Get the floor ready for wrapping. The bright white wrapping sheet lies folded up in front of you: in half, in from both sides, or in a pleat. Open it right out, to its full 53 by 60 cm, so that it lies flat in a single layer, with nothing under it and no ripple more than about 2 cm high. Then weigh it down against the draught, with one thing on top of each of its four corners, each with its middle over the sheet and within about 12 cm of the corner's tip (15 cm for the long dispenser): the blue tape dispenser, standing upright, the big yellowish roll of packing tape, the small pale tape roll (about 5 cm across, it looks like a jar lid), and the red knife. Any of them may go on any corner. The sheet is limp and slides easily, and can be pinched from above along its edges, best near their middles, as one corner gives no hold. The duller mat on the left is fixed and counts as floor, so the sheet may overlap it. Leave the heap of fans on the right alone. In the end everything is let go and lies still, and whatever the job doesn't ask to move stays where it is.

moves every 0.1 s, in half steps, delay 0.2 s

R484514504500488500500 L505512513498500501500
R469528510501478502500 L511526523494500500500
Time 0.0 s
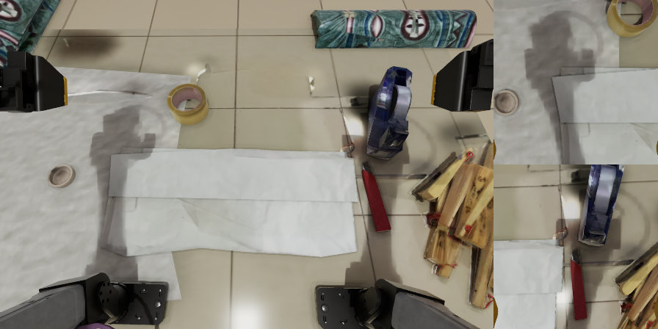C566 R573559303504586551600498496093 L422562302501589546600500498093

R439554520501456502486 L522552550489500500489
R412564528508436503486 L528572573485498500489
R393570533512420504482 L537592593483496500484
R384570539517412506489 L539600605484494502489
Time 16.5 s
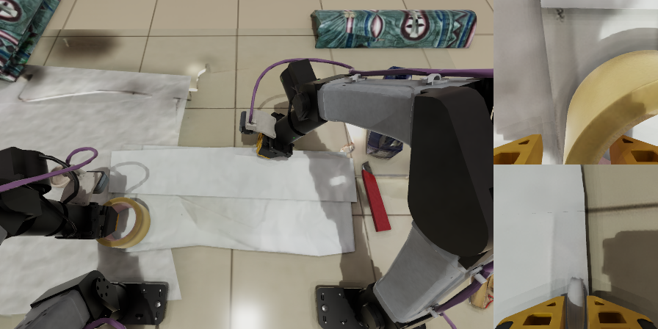C566 R502632322443582500507504600009 L417628272501599513600500497036

R501460491501500502493 L431440542511500500519
R501416474503500503493 L408478555510502498530
R499376460505500502493 L398496574516506498521
R498346434506498504493 L391504594524510501516
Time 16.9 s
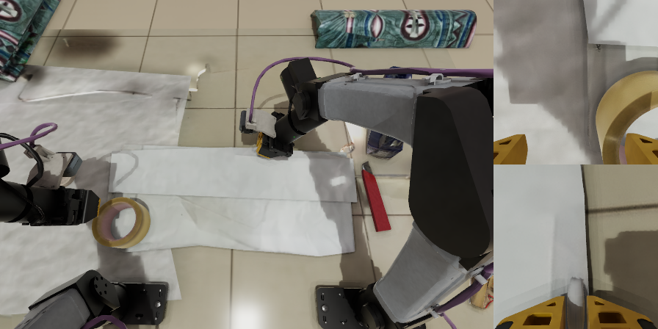C566 R503629321443582500507504600009 L407618277500599516600500501064

R498340413 L385506605530510505505
R499342415500498500493 L397508598531510507500
R501344426499500498493 L408512590529508508500
R503348480507502497493 L427506572524508508500
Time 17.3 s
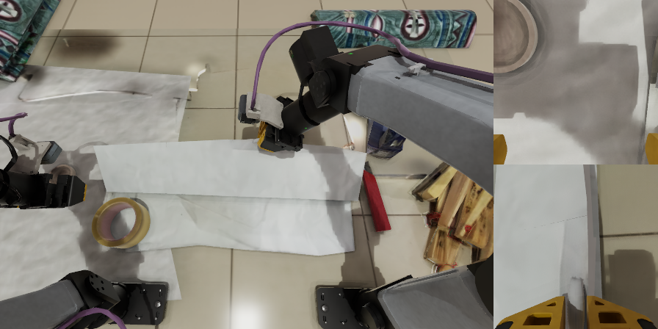C566 R502603312441581504505498600009 L392624289503598522600497501080

R506356521512504497493 L439500563522506506500
R508386576516504496493 L455490545517506506500
R510424614515502494493 L470484533513504506500
R513490648510502492493 L479482523510504505500
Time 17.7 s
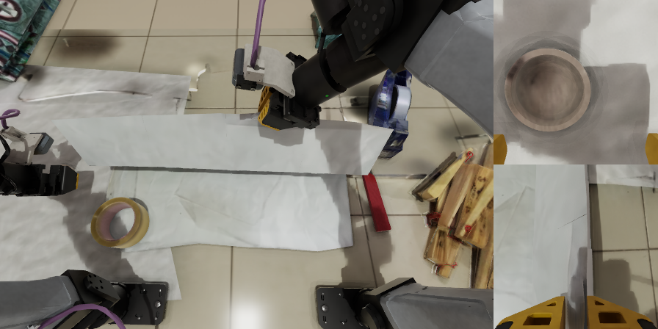C566 R501572314439578515505485599009 L384628296503596528600498499080

R514528662510502492493 L482482520510502503500
R514558662512500491493 L484484519508502503500
R514570662516500492493 L483484517508502503500
R515592658519500493493 L486486514505502502500
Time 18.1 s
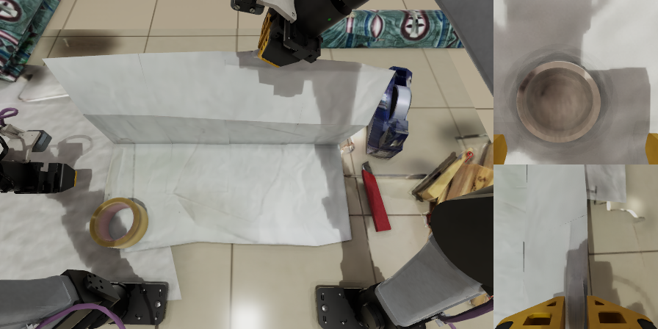C566 R501569339441577523507476597009 L383627297502595530600498498080

R513610654521502494493 L492494507
R511628648521502494493
R509636649524502495493
R509642638522502496493
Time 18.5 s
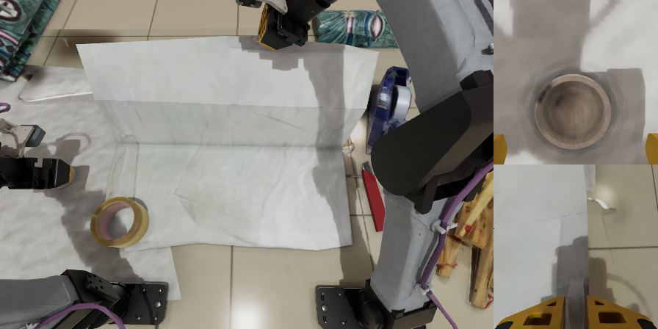C566 R502583360442577527506471596009 L381626299501595533600500497080

R510646625520502496493
R511632599516502496493
R510618580516502496493
R508598564514502497493
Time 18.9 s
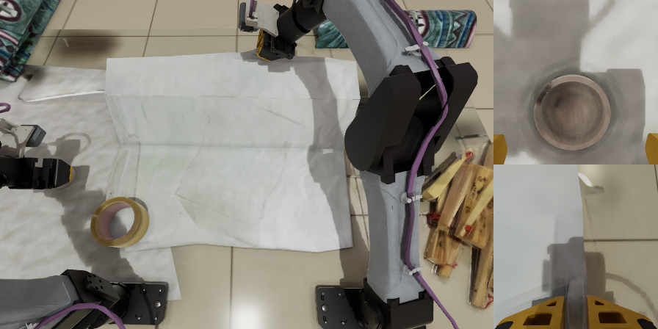C566 R502605375443577530506468594009 L381626299501595533600500497080

R509588555514502499493
R509592544510502498493
R509604533
R508592525501502497527
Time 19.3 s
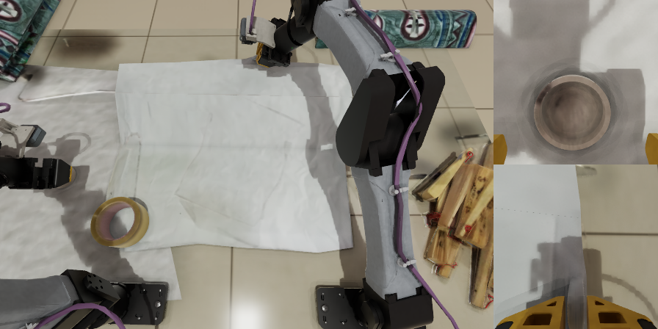C566 R502613381443575534506462592009 L381626299501595533600500497080

R508574520501502497527
R508558516501502497520
R508550514
R509550512
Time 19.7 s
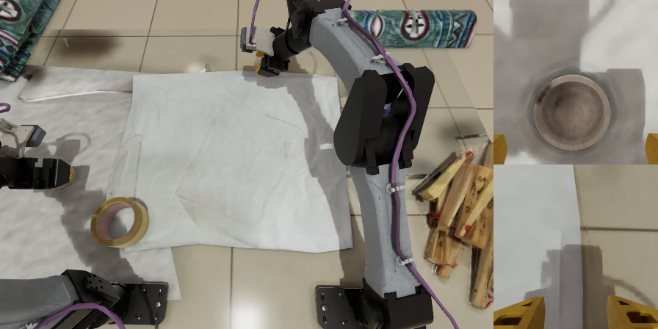C566 R502618383443574535506462592034 L381626299501595533600500497080

R511552511
R509548507
R509538505
R508518503
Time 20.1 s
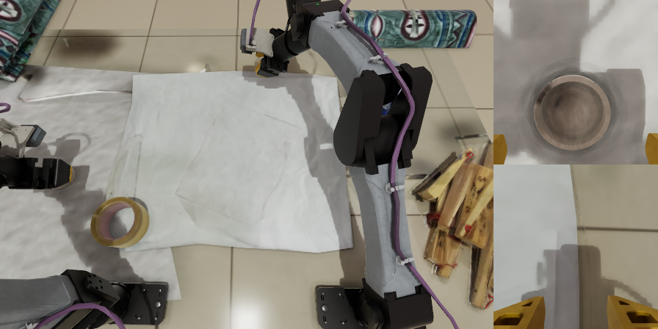C566 R502622384443574535506461592034 L381626299501595533600500497080

R504478505
R501450504
R519424495496512501500
R540408480490526502500
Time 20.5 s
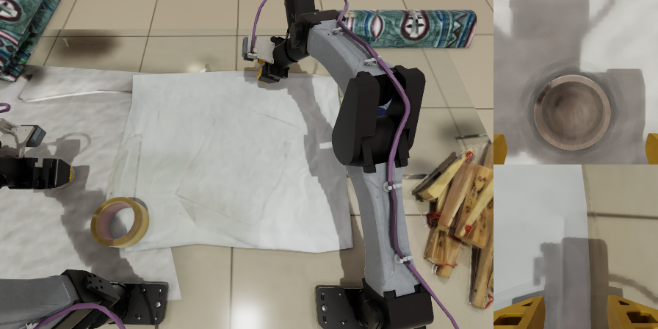C566 R504625384445575535507462592034 L381626299501595533600500497080

R572412459478550504511
R597394447474568506511
R608368453480580508514
R610354468488584507508
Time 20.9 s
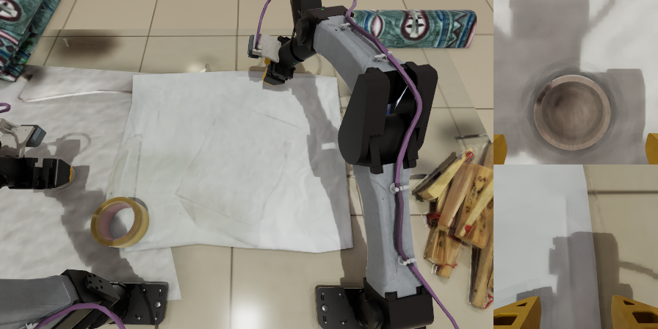C566 R513625378452581533521475594045 L381626299501595533600500497080

R609370466486586508511
R609394455481588507508
R612418441473588508512
R617430432471588507508
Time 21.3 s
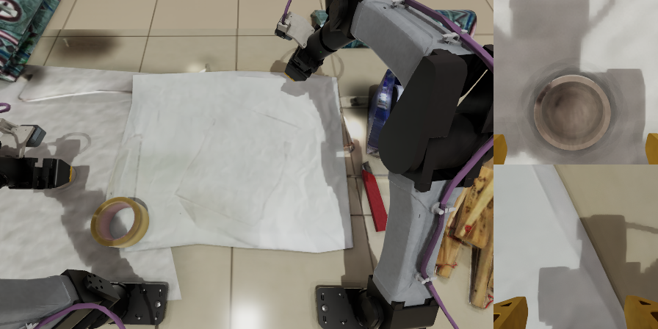C566 R531610375467583544558481580059 L381626299501595533600500497080

R623436426471588507510
R631438418471588507507
R634444413470588505510
R633450411470588505507
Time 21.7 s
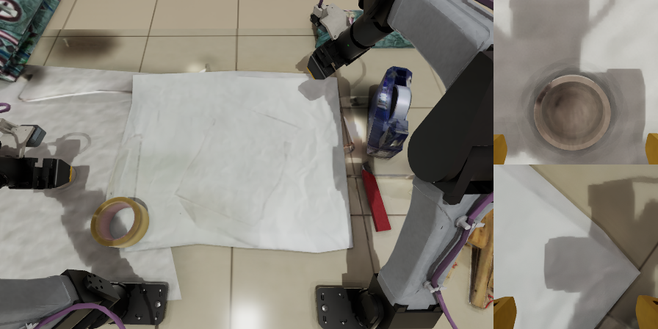C566 R552608368483590541586493551073 L381626299501595533600500497080

R629456408470586505510
R625456408470586505507
R612450418475578503508
R598444427479570502505
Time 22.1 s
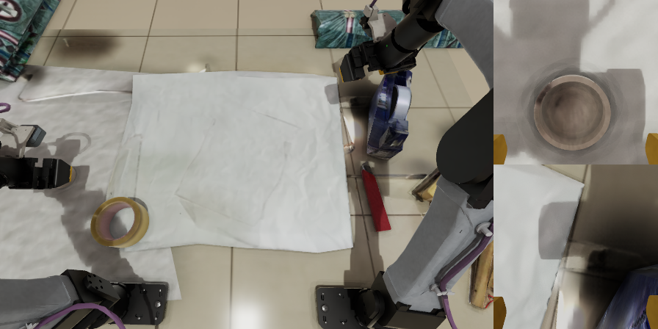C566 R575609357495595530599501511086 L381626299501595533600500497080

R570450443484554502505
R549462449486542501500
R523476459486528501500
R505486468487516501500
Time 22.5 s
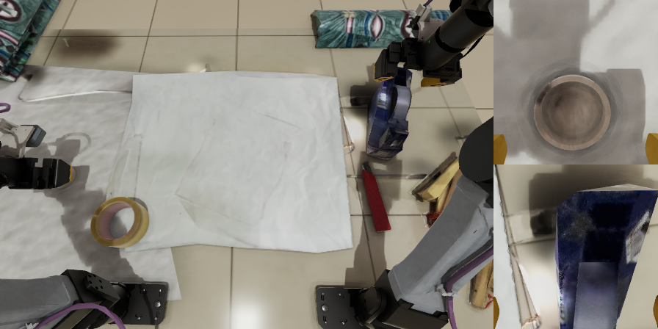C566 R590604350503597525598502482093 L381626299501595533600500497080

R498484477491510499500
R497484482493506498500
R496482484493506498500
R496482484494504500500
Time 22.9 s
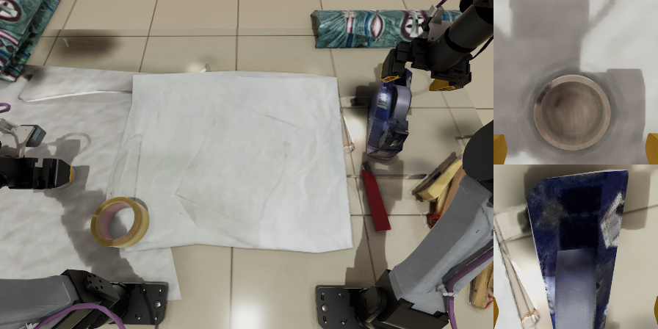C566 R591604348503598522597502477093 L381626299501595533600500497080

R497486486496504500500
R495492487
R496496491
R498496494
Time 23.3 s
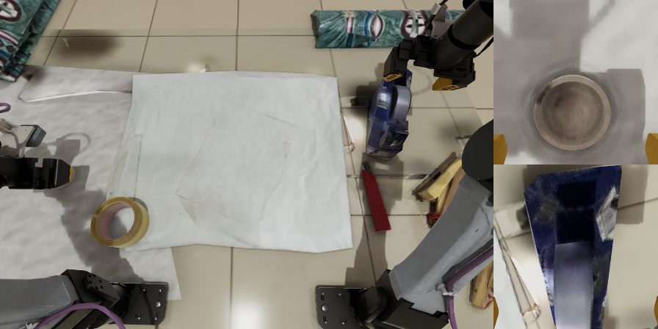C566 R591603346504598520597501474093 L381626299501595533600500497080

R499494498
R498494501
R498494501
R500494500
